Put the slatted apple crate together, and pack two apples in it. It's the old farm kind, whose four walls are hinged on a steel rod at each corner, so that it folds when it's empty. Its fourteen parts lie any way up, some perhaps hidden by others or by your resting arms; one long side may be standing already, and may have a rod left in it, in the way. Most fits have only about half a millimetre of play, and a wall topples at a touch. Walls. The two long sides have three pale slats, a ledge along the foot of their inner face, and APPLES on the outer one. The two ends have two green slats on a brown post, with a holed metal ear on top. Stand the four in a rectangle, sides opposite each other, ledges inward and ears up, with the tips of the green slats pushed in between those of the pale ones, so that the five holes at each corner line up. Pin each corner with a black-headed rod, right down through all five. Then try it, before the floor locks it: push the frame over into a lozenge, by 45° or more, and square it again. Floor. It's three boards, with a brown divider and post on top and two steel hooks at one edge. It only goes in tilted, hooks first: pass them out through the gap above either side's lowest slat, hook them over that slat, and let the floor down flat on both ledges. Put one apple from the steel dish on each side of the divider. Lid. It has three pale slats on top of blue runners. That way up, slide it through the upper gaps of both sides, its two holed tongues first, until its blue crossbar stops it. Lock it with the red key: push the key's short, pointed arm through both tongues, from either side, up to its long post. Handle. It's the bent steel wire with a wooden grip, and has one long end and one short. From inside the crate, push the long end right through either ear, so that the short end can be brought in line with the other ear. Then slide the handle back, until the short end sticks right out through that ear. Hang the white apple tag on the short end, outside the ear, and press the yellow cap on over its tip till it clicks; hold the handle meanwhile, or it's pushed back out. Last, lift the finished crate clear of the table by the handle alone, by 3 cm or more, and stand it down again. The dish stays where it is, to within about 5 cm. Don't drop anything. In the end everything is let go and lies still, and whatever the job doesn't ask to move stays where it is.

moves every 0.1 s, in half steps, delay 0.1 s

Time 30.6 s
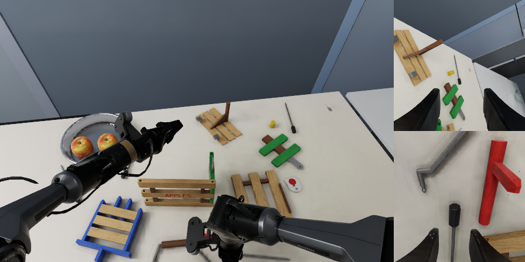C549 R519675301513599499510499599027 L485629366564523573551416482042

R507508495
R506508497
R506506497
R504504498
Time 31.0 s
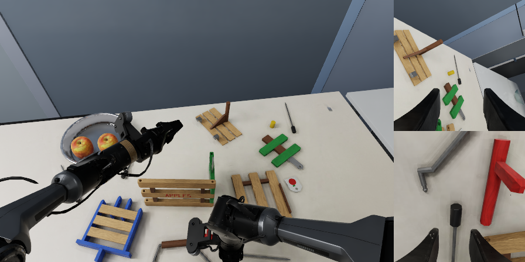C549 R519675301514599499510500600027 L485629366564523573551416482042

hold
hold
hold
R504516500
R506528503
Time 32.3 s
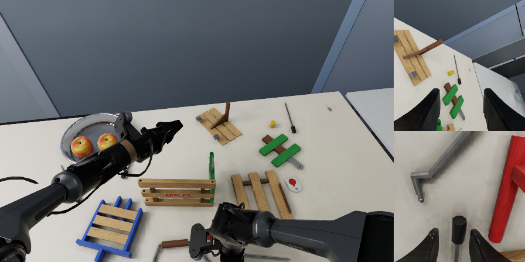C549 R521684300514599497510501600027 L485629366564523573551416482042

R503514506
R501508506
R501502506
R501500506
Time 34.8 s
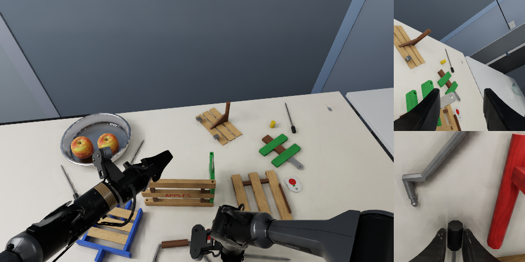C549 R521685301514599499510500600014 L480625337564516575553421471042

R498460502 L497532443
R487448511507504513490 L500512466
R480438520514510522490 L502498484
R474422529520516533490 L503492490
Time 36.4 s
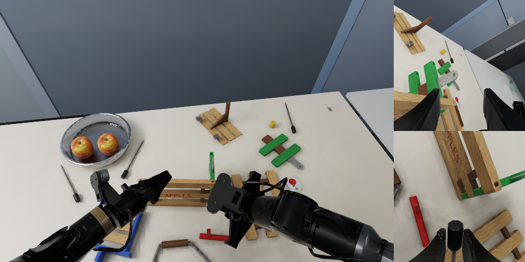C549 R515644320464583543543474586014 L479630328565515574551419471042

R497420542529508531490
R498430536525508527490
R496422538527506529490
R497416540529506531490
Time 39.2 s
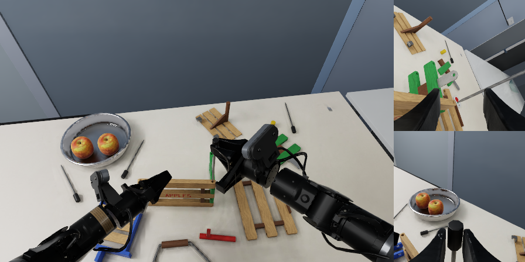C549 R507609337427519565566500575014 L479630328565515574551419471042

R500488500
R500490500
R500490500
R500492500
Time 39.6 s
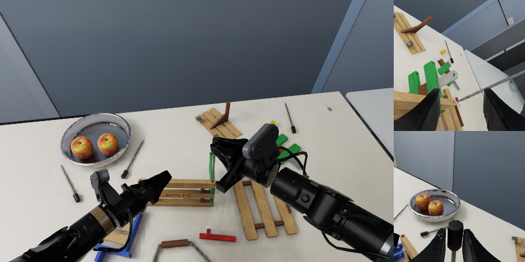C549 R507608337426518565566500575014 L479630328565515574551419471042

R500494500
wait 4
R502504500
R502510502
R502516502
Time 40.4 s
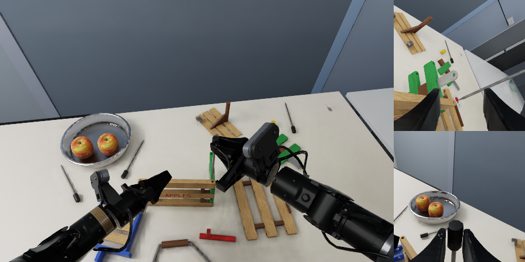C549 R507607337426517565566500575014 L479630328565515574551419471042

R502518500
R502522500
R502522500
R500520500
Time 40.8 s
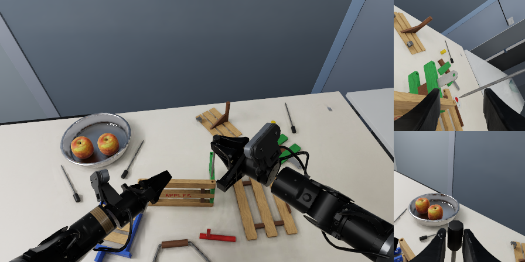C549 R507607337426515565566499575014 L479630328565515574551419471042

R500520500
R500520500
R500516500
R500510500
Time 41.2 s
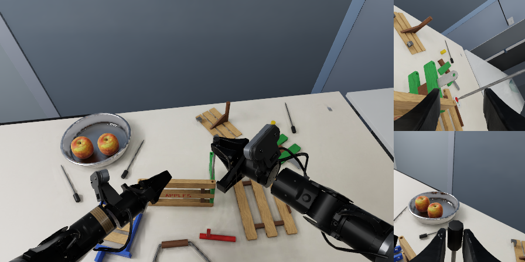C549 R507609337426516565566500575014 L479630328565515574551419471042

hold
hold
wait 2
R500506500
R500512502
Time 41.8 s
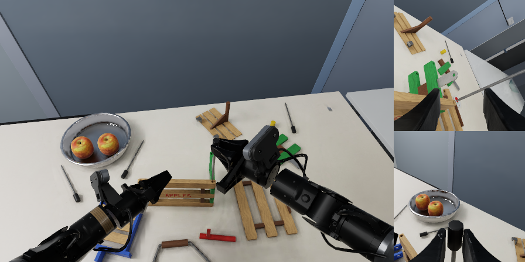C549 R507610337426517565566500575014 L479630328565515574551419471042

R500514502
R500514502
R502514500
R502512500
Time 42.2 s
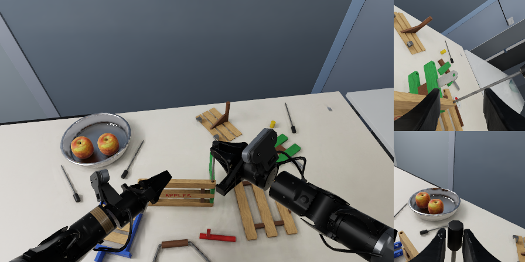C549 R507612337426517565566500575014 L479630328565515574551419471042

R500508500
hold
hold
hold
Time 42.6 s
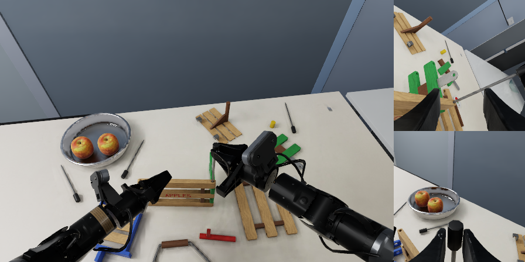C549 R508614337426517565566500575014 L479630328565515574551419471042

hold
R500508500
R500518500
R500526502
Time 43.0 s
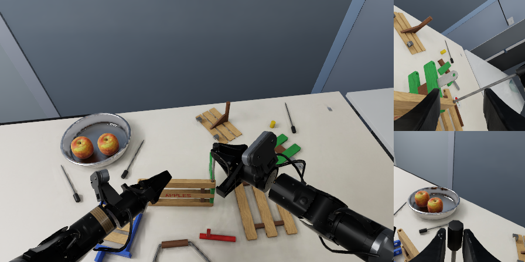C549 R507615337426517565566500575014 L479630328565515574551419471042

R500526502
R500520502
R500516502
R500516500
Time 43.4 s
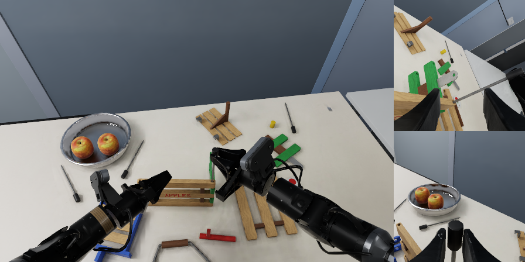C549 R507618337426517565566500575014 L479630328565515574551419471042

R500516500
R500514500
R500508500
hold
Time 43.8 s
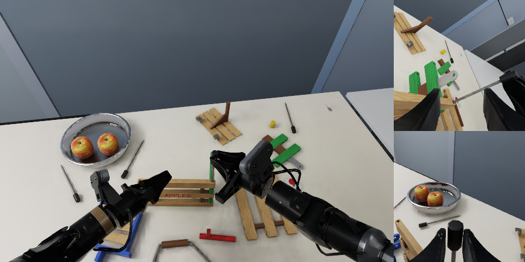C549 R507621337426517565566500575014 L479630328565515574551419471042

hold
hold
R500516502500500500509
R498532502
R500544502
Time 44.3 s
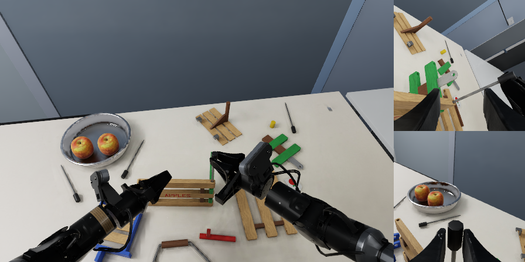C549 R507623337426517565566500575014 L479630328565515574551419471042

R500548502
R500546500
R502546500
R502548500
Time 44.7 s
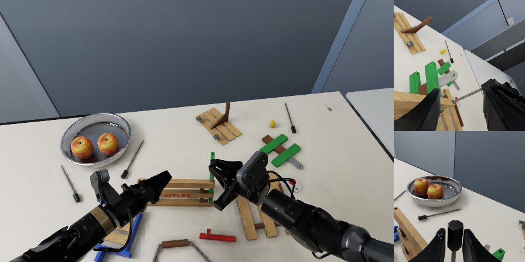C549 R507631337426518565566500575014 L479630328565515574551419471042

R500548502
R500544502
R502538500
R502532500
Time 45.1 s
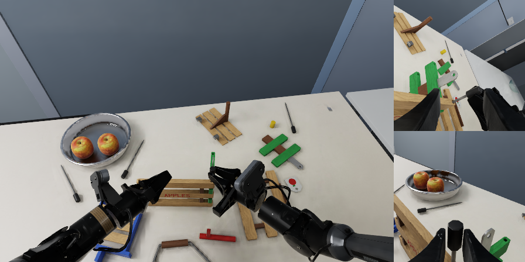C549 R507639337426517565566501575014 L479630328565515574551419471042

R502520500
R502516500
R502516500
R502518500
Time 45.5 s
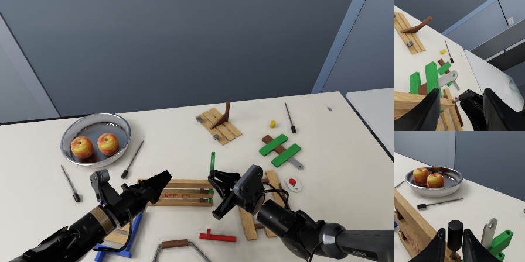C549 R507643337426517565566501575014 L479630328565515574551419471042

R502518500
R502518500
R502516500
R502508500
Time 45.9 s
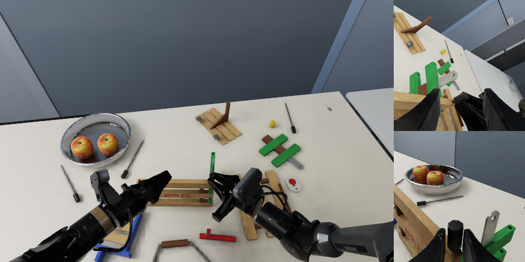C549 R507645337426517565566501575014 L479630328565515574551419471042

R502504500
hold
hold
R502502500500500498517
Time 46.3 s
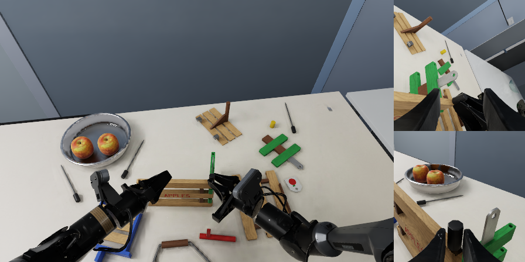C549 R507646337426517565566501575014 L479630328565515574551419471042

R502502500500500498517
R502502500500500498509
hold
hold
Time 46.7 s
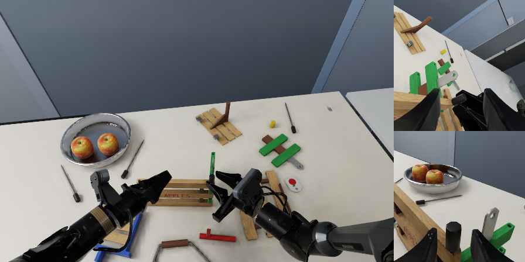C549 R507646338426517565566500575030 L479630328565515574551419471042

hold
R516496484
R532492469
R552504470492508497500
R563518477483514492500
R568536490474520483500
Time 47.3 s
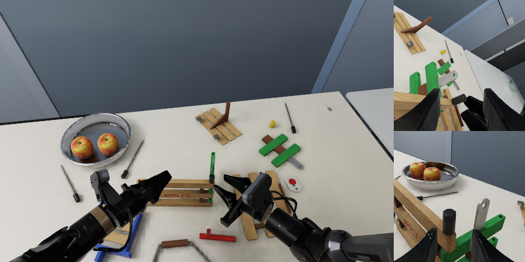C549 R514646334428519567568500573030 L479630328565515574551419471042

R568548500468522478500
R561554509465522472505
R556554517465520470505
R547542528466518466507
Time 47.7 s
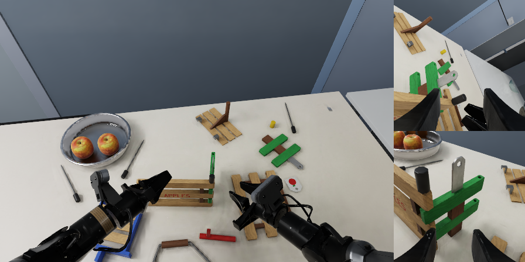C549 R524654334440540569576501565033 L479630328565515574551419471042

R542532535468514466505
R540522541470510464507
R539518545468508464505
R541516549466504462500
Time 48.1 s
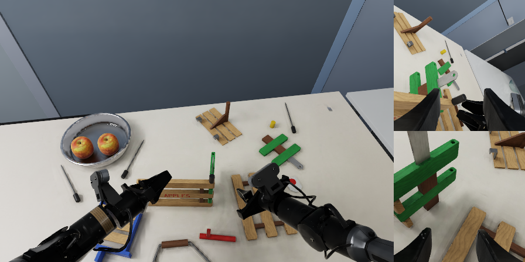C549 R532659339455562565581498558042 L479630328565515574551419471042

R544516553464502462500
R547512560466500466500
R549510564465500472500
R540506553472500479500
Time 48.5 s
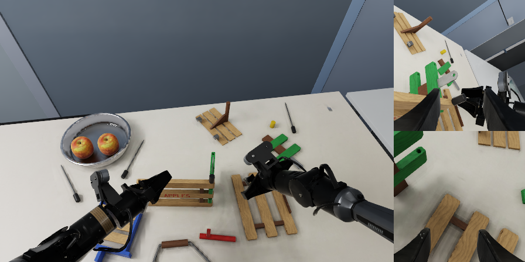C549 R539662350471580552581491558043 L479630328565515574551419471042

R540506551476498485500
R544508555477498487500
R549510564477498489500
R535506544483498494500
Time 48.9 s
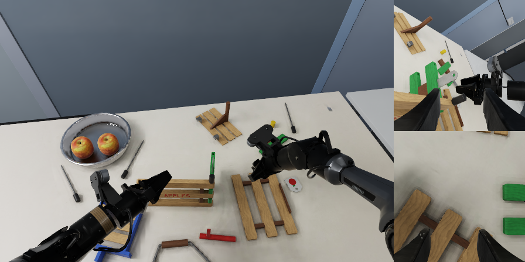C549 R547663360479589540580492559043 L479630328565515574551419471042

R536510540486498496500
R541514545488498499500
R552516558488498501500
R539510543492500501500
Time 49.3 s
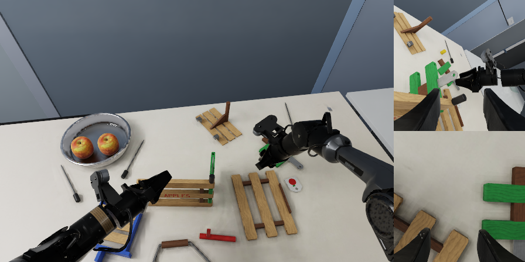C549 R554666368481592533579495561043 L479630328565515574551419471042

R540512541494500501500
R545516544
R551520548496498504500
R544516537
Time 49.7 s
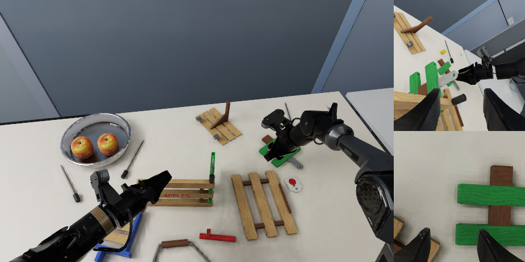C549 R563670377481593530580497561043 L479630328565515574551419471042

R535512530
R527510523
R526508521
R524506519500500504500
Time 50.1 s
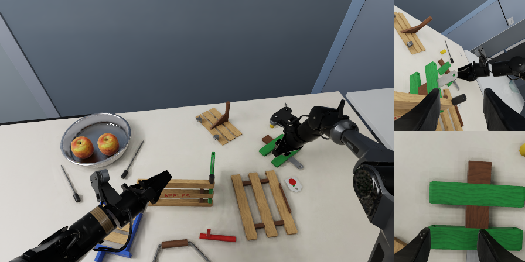C549 R569673381480594529579498561043 L479630328565515574551419471042

R518504516
R513502514
R509500511
R509500509
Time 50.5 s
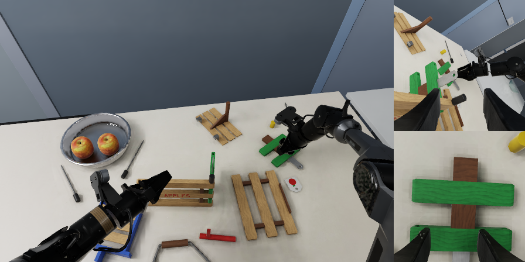C549 R572675383479593529580499561043 L479630328565515574551419471042

R511500509
R511500509
R505498507
R500496504
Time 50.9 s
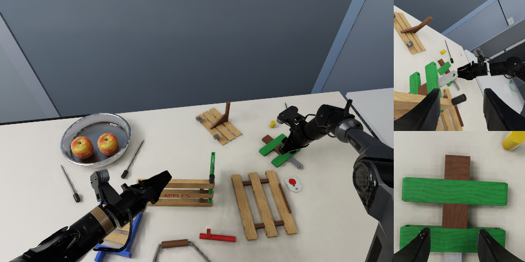C549 R575676385479593529580499561043 L479630328565515574551419471042

R496494502
R496494502
R496494502
R496494502
R496494502
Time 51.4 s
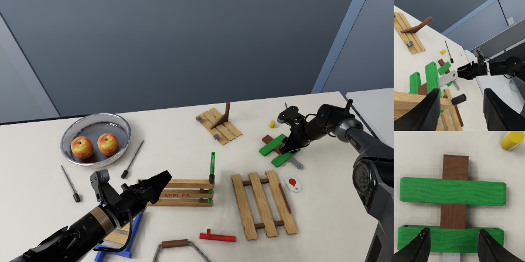C549 R575676385479593529580499561043 L479630328565515574551419471042

hold
hold
hold
hold
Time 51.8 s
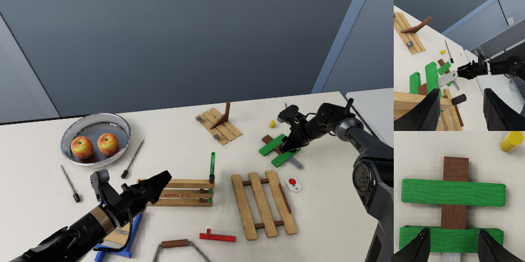C549 R575675385478593529579500561043 L479630328565515574551419471042

R496516504
R493528507
R495532509
R495528511
R492524513
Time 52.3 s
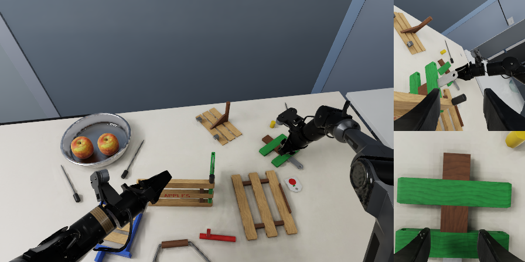C549 R575679385478594528580501560043 L479630328565515574551419471042

R491520511502502500500
R491514509
R493512509
R493510511
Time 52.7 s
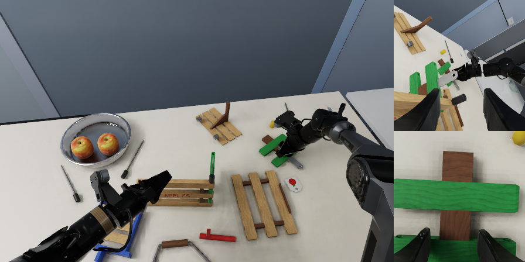C549 R574683386478594527580501560043 L479630328565515574551419471042

R492514513
R493514511
R495510509
R497506506
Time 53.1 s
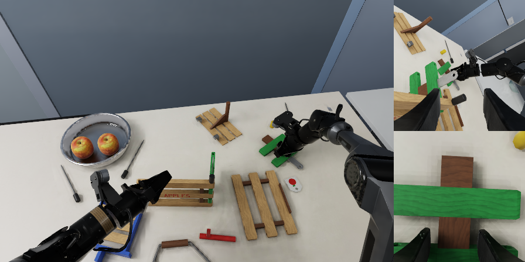C549 R573684387478593528580501560043 L479630328565515574551419471042

R498504504
R498504504
R498504504
R498504502
hold
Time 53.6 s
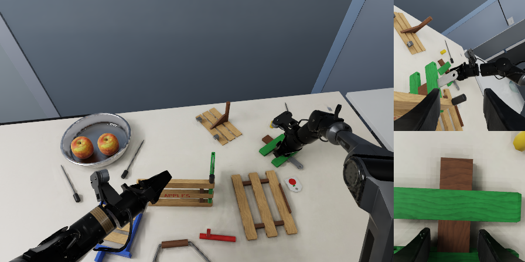C549 R573685388478593528580501560043 L479630328565515574551419471042

hold
hold
hold
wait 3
R502500498500498500475
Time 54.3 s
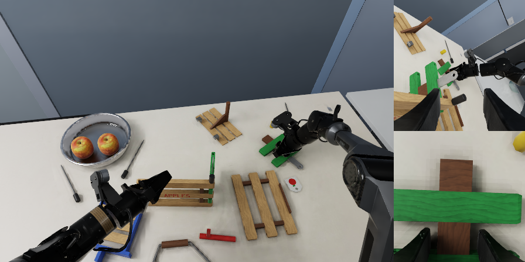C549 R573685388478593529580501560043 L479630328565515574551419471042

R502500498500500500475
R502500500500500500487
R502500500500500500489
R502500500500500500489
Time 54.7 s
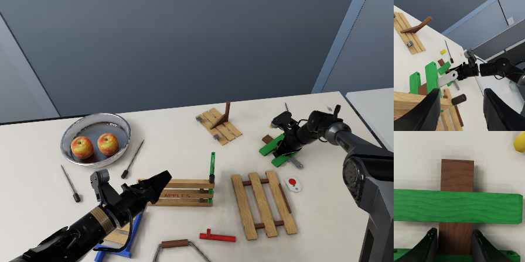C549 R572685388478593529580501560030 L479630328565515574551419471042

R502500500500500500489
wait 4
R498478498
R498456498
R486430496500508504490
R476408501501518508490
R471408507503520510490
R458412511505522513490
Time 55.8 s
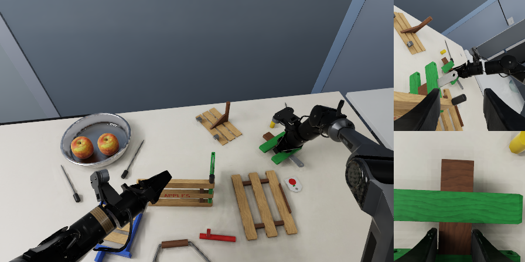C549 R571678387477593528583504555030 L479630328565515574551419471042

R448418514506524515490
R438416515506526517490
R432416516508526521490
R427416518507526523490
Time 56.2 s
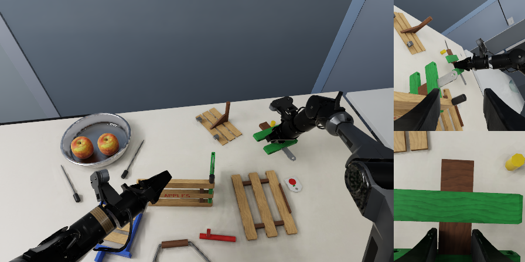C549 R563668388475591532590510543030 L479630328565515574551419471042

R425418518509526523490
R422420515507526525490
R418420513507524527490
R420422511507524527490
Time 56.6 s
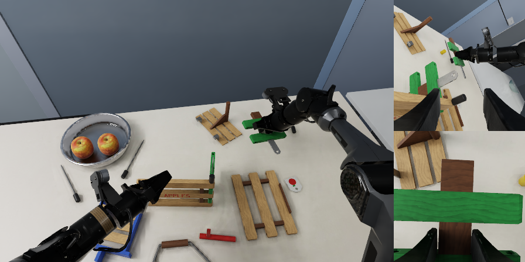C549 R552659390470587538593519530030 L479630328565515574551419471042

R419422507507524529490
R417424504507524529490
R419426507507522529490
R417424506504522531490
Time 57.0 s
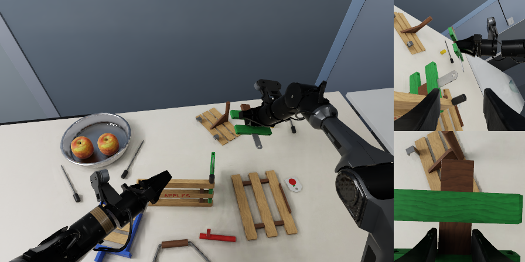C549 R539651390464583543593533516030 L479630328565515574551419471042

R417424506504522533490
R421426503504520531490
R420428497503520530490
R416428496500522532490
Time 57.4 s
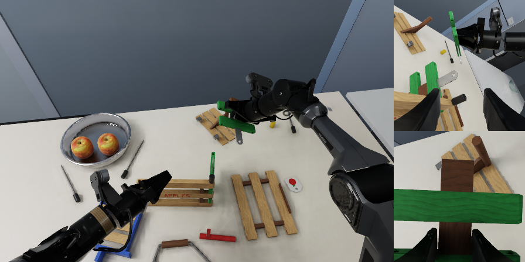C549 R528645390458578546589545505030 L479630328565515574551419471042

R422430497500520532490
R420432493498520532490
R417436488496520534490
R427440489499518530490
